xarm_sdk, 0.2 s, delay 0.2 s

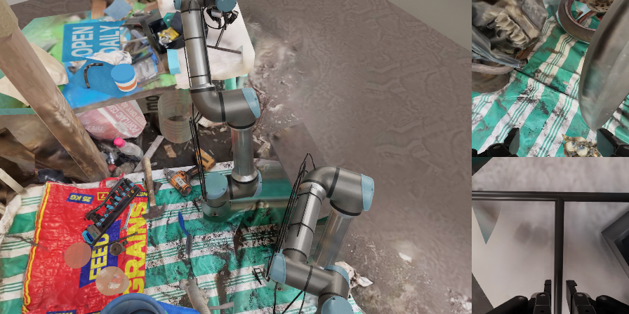R -414 -644 588, -8 -10 -99, 58 -81 3, 20. L 257 442 441, 50 2 -87, 2 -100 -1, 88. Camera 365 351 1673, -32 -37 -87, -76 65 0
right.set_servo_cartesian([-414.3, -644.0, 587.9, 178.1, 6.9, 35.4])
right.set_gripper_position(198)
left.set_servo_cartesian([256.7, 442.3, 440.8, -179.5, -29.8, 0.8])
left.set_gripper_position(850)

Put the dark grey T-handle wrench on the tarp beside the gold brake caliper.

right.set_servo_cartesian([-414.7, -645.7, 583.2, 178.0, 6.7, 35.4])
right.set_gripper_position(200)
